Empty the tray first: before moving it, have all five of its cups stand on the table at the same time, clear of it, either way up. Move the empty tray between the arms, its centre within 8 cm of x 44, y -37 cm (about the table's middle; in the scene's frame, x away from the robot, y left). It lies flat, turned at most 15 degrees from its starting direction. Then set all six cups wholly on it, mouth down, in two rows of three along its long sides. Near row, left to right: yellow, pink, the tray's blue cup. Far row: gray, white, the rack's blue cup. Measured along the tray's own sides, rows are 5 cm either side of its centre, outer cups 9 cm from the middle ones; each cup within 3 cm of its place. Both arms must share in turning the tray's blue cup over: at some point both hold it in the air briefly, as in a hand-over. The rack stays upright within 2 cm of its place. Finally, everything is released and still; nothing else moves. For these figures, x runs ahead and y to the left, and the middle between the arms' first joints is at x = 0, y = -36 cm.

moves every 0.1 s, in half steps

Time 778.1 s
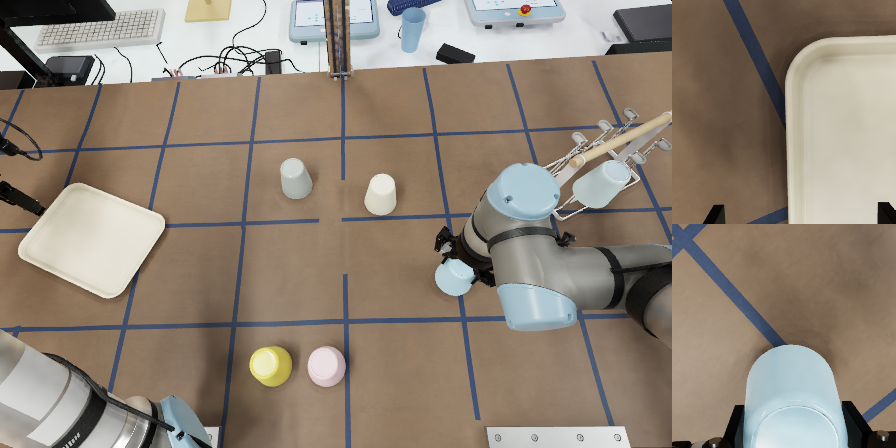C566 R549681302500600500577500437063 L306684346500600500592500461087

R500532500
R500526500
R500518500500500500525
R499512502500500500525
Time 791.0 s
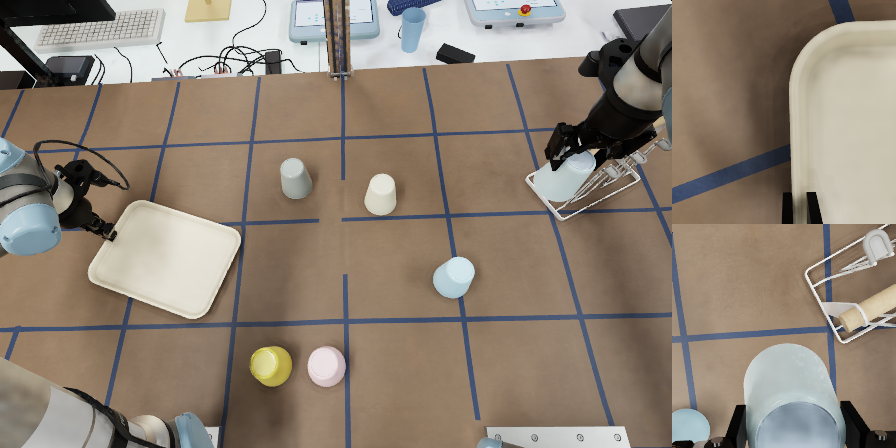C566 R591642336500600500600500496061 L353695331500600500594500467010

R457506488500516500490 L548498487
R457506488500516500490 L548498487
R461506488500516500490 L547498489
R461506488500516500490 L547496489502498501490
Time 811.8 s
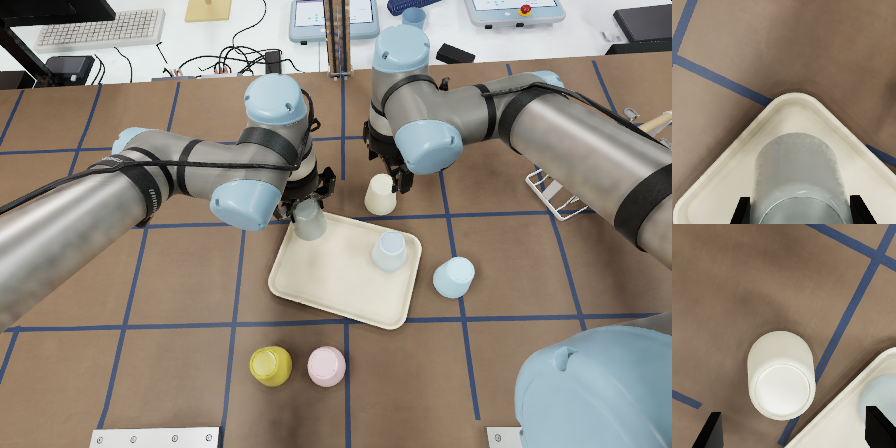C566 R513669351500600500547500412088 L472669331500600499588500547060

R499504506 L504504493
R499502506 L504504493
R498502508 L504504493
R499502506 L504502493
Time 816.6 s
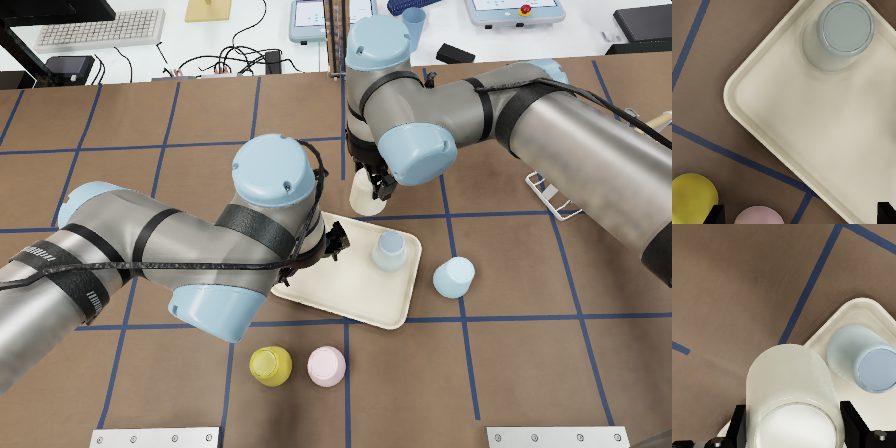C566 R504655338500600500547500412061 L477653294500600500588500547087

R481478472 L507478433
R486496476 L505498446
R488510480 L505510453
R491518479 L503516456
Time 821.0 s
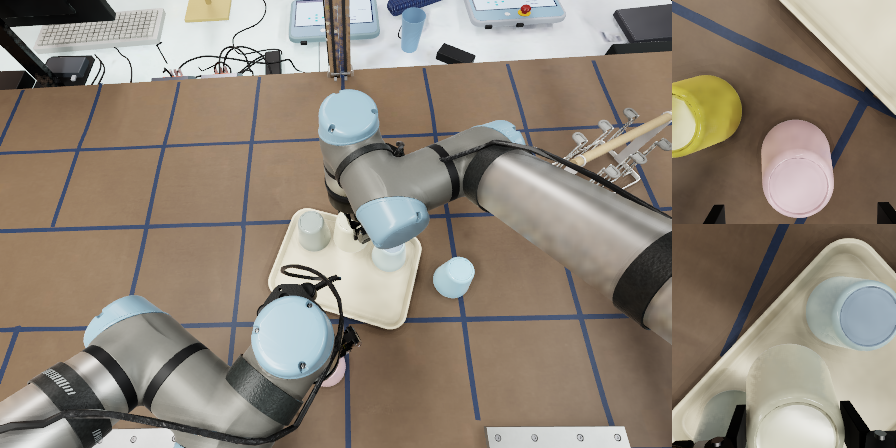C566 R495669323500600500547500412061 L481669259500600500588500547087

hold
hold
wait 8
R500508500 L502512501
R500518500 L501522503
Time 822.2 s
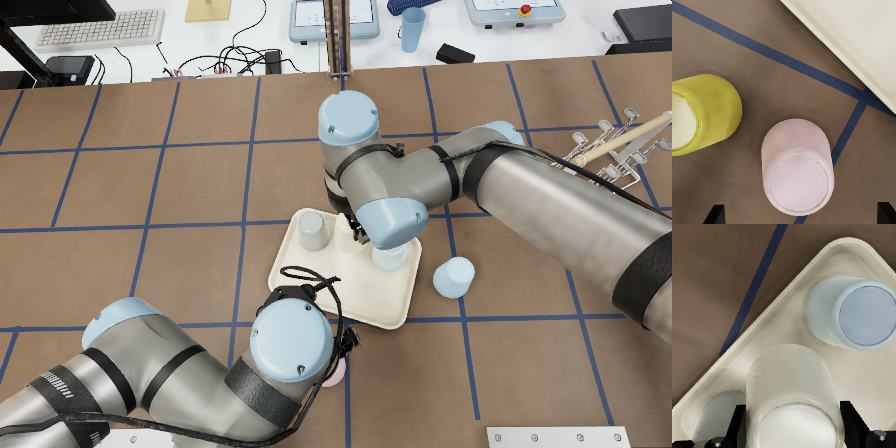C566 R495669323500600500547500412061 L481669259500600500588500547087

R500528500 L503532504
R501536498 L503540504
R501540498 L501544503
R501542498 L501546503
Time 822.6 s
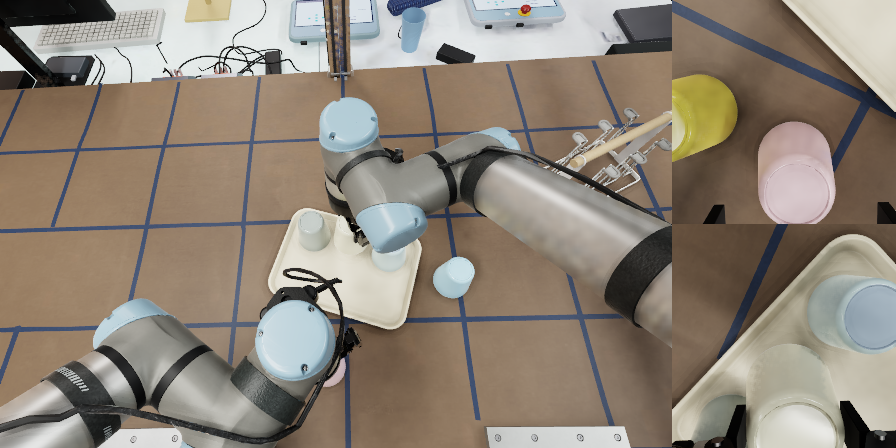C566 R495673323500600500547500412061 L481673259500600500588500547087

R501542498 L499544502
R501542498 L499542502
R501542498 L499540502
R499542497 L499538502
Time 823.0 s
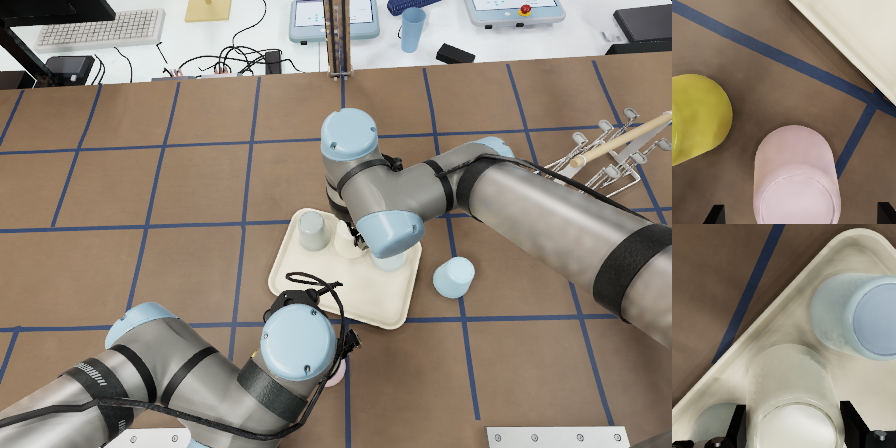C566 R495678323500600500547500412061 L481678259500600500588500547087

R499536497 L499536502
R498532499 L500536500
R500526500 L500532500
R500522500 L498530499
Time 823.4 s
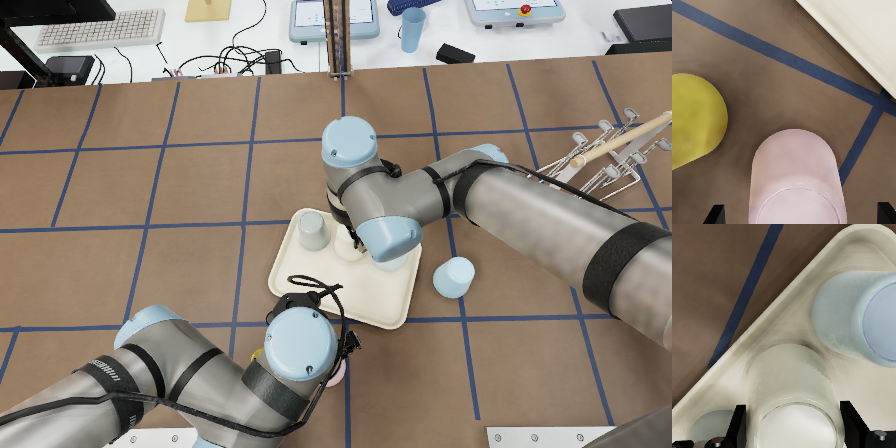C566 R495681323500600500547500412061 L481682259500600500588500547087

R501516498500500500527 L498522499500500500460
R501510498500500500527 L498516499500500500460
R501506498500500500527 L499510502500500500460
R501504498500500500527 L499506502
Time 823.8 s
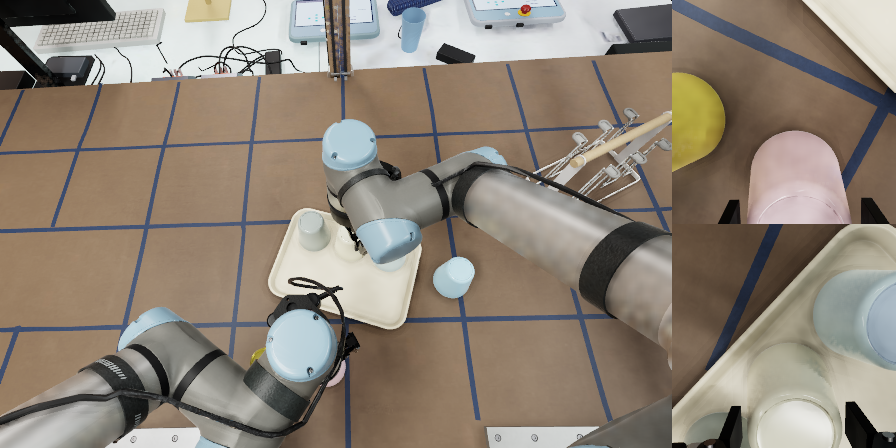C566 R495683323500600500547500412075 L481684259500600500588500547067

R501504498500500500521 L499504502500500500460
R500504500500500500505 L500502500499500502460
R504474497 L498476504499500502460
R506446497 L499448506499500502460
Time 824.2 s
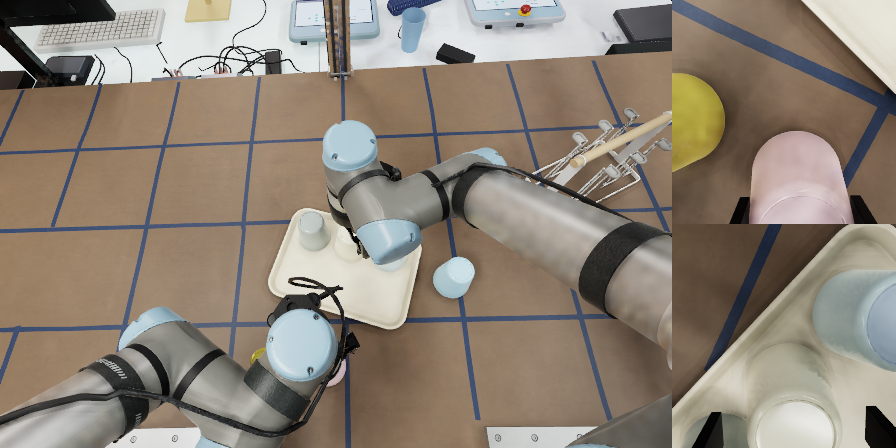C566 R495683323500600500547500412088 L481684259500600500588500547061

R541416484 L503420531
R571394475 L510398558
R603386461 L514392583
R628388449 L516390600
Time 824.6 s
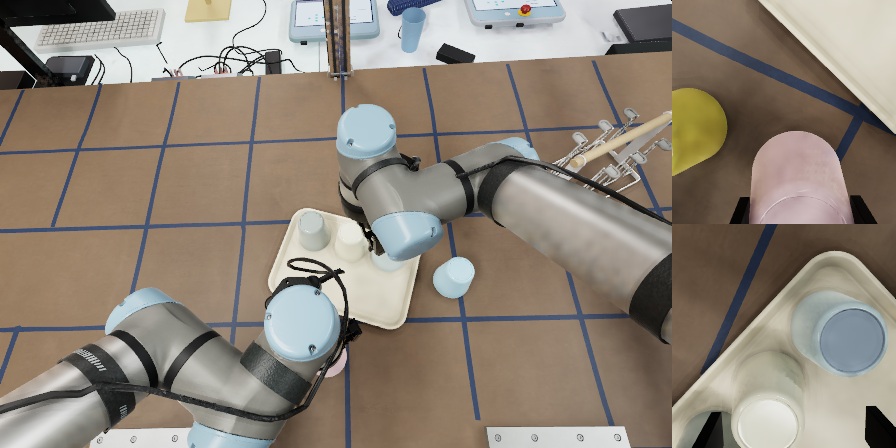C566 R502672321500600500547500412088 L482673265499600500588501547061

R603416458 L512416582
R609418455 L512418586
R612420454 L513420589
R608422457 L512426586
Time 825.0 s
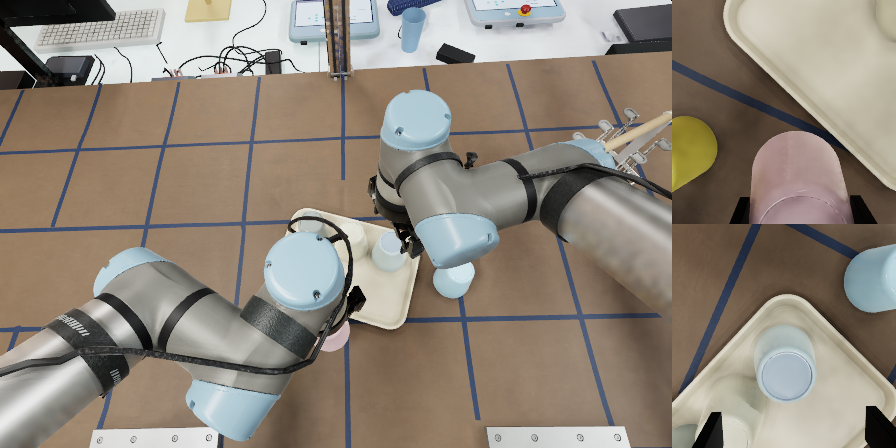C566 R516661315501600500547500412088 L484663275500600500588500547061

R603428458 L512430582
R583454465 L509456567
R565478472 L507480554
R551498478 L504500543
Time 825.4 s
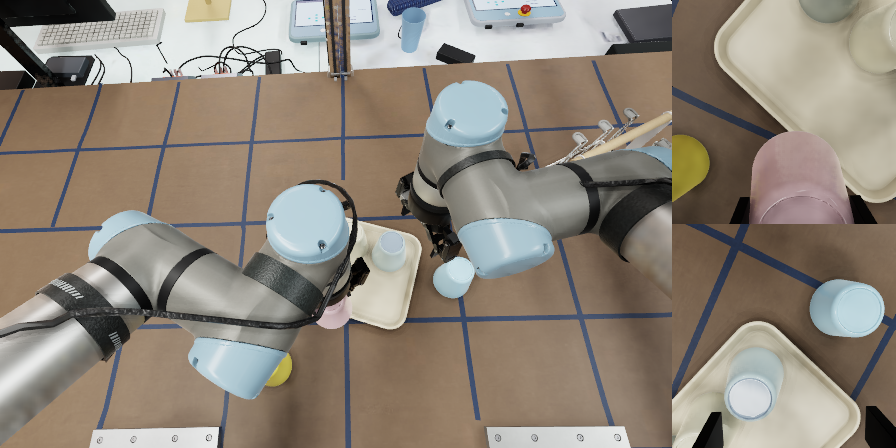C566 R527655311501600500547500412088 L485656283500600500588500547061

R542510482 L503512536
R538518484 L504518534
R535520485 L505522532
R535522485 L505522532
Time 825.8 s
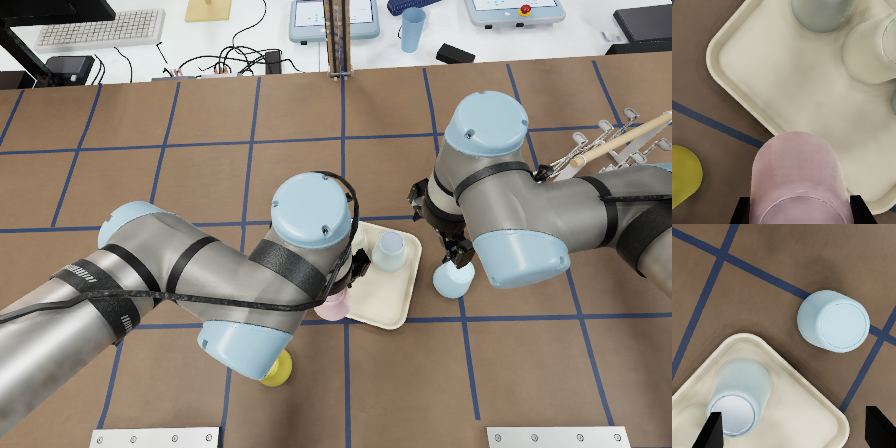C566 R532657309501600500547500412088 L486658287499600500588501547061

R535522485 L503524531
R535522485 L503524531
R534522487 L503524531
R534522487 L503524531
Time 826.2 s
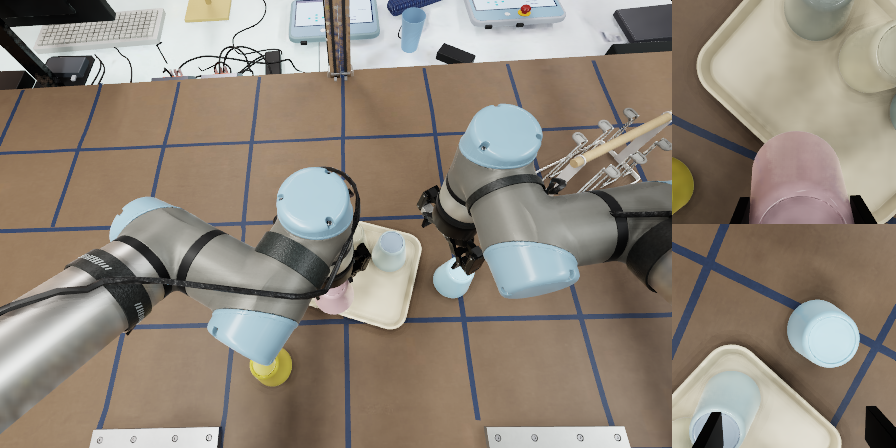C566 R536660307501600500547500412088 L486661291499600500588501547061

R534522487 L504524530
R526518489 L503518524
R525516491 L504518523
R524514490 L504516523
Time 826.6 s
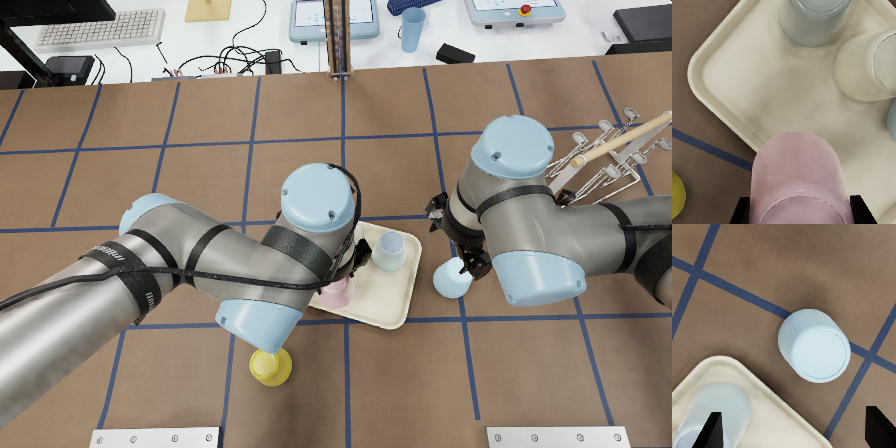C566 R540663306501600500547500412088 L487663293499600500588501547061

R521514491 L502516522
R521512491 L502516522
R520512493 L503514520
R517512493 L503514520
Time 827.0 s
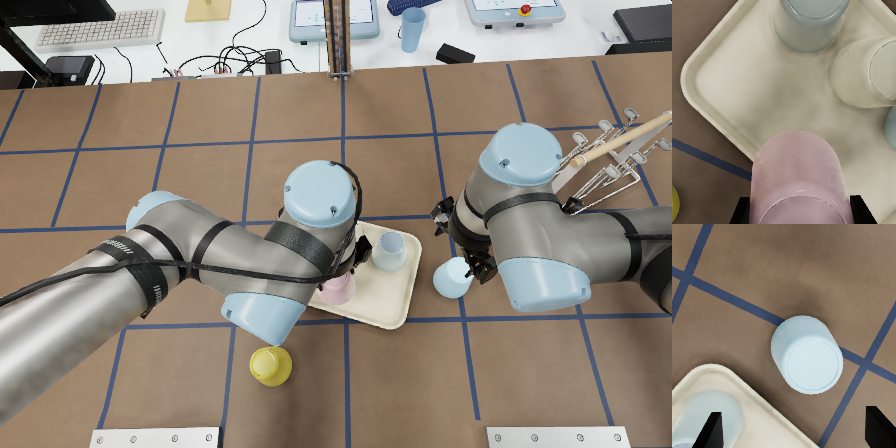C566 R543665305501600500547500412088 L487665295499600500588501547061

R517510493 L502512517
R515510494 L502512517
R515508494 L501512514
R512506495 L501510514
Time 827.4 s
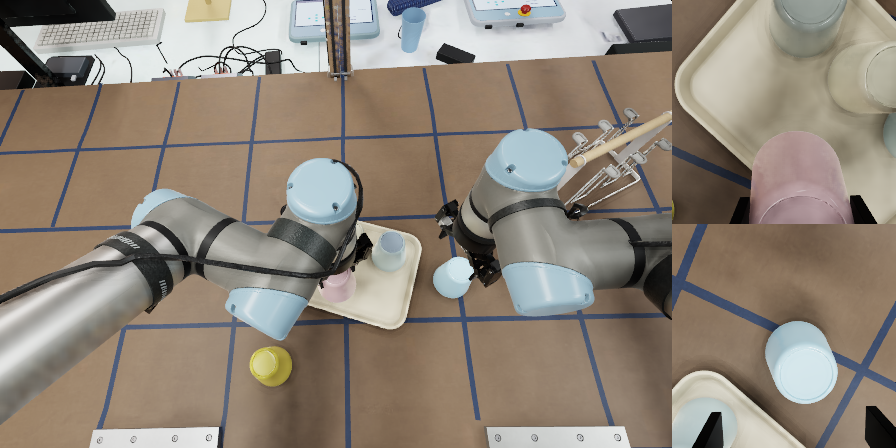C566 R545667304501600500547500412088 L487666297499600500588501547061

R512506495 L501510514
R511504497 L500508512
R509504496 L500508512
R508504498 L500506512
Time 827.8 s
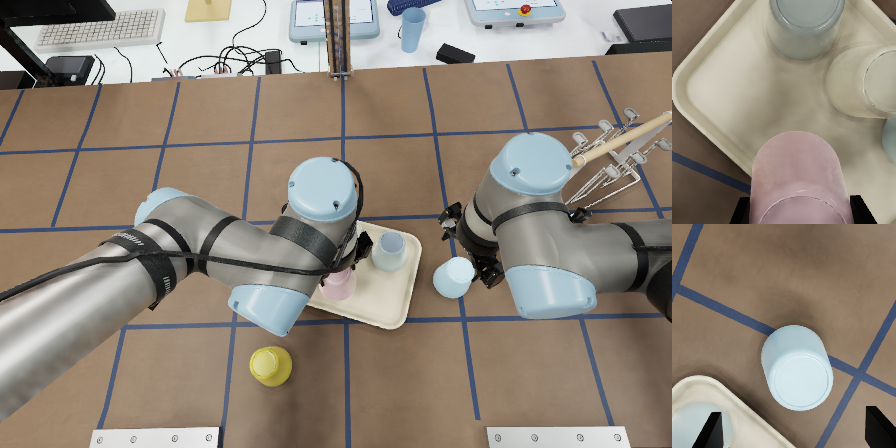C566 R546668303501600500547500412088 L487667298499600500588501547061

R506504497 L501506510
R505502498 L500506509
R505502498 L500506509
R505502498 L500506509
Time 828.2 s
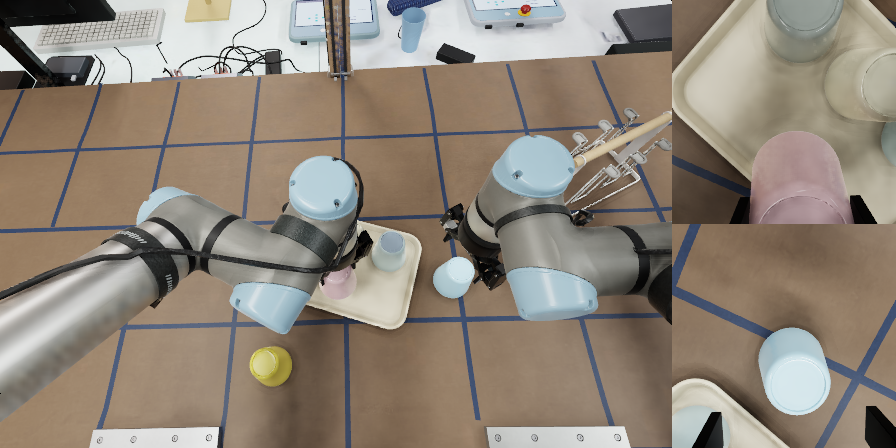C566 R547668303501600500547500412088 L488668299499600500588501547061

R505502498 L500506509
R505502498 L500506509
R505502498 L500504509
R505502498 L500504509
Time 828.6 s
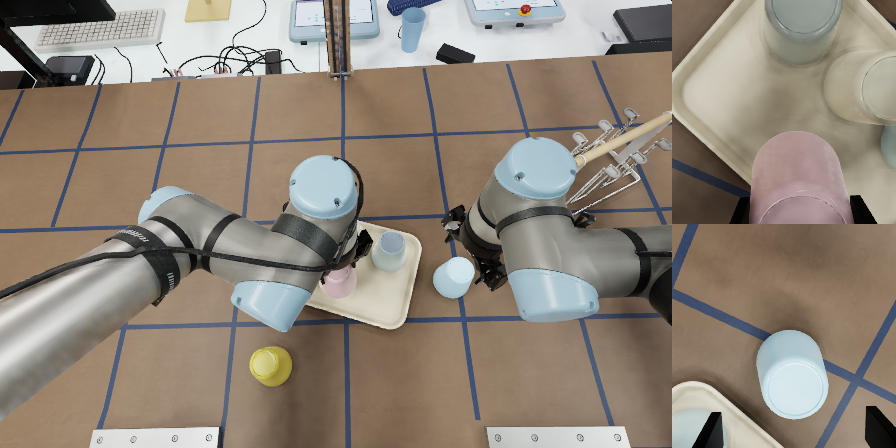C566 R548669303501600500547500412088 L488668299499600500588501547061

R505502498 L501504507
R505502498 L501506507
R505500498 L501504507
L501504507
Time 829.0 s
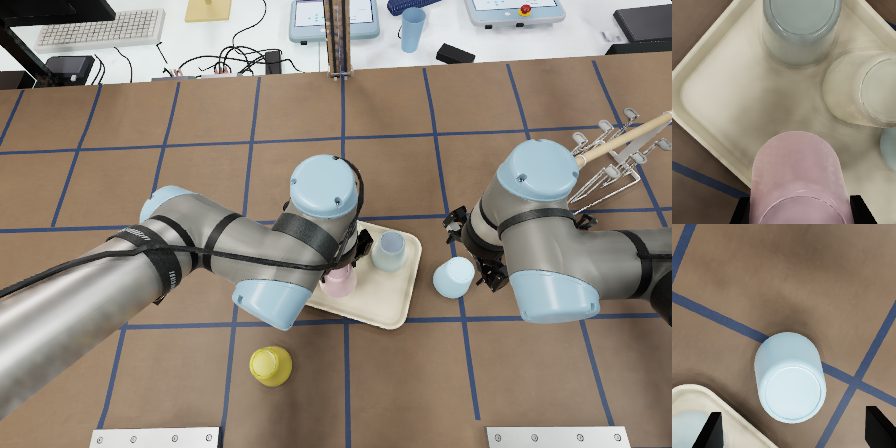C566 R548669302501600500547500412088 L488669300499600500588501547061

L501502507
L500502504
L500502504
L500502504
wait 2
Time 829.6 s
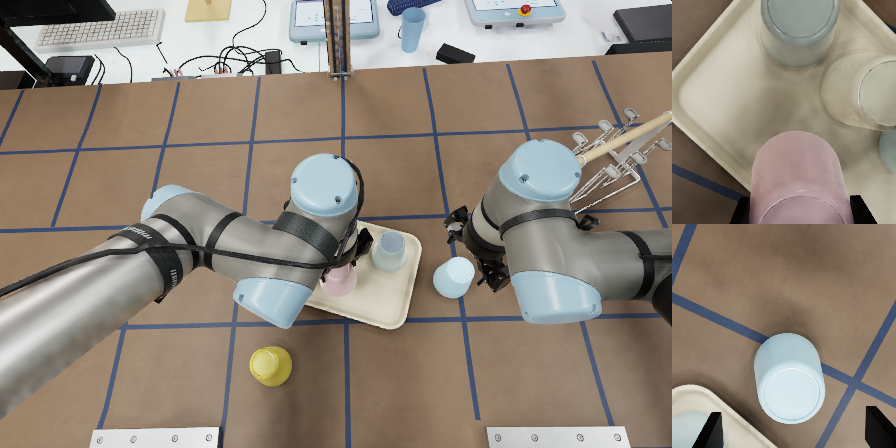C566 R549669302500600500547500412088 L488669300499600500588501547061

hold
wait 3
R500512500 L501508498
R500524500 L501518498
R501534498 L503528499
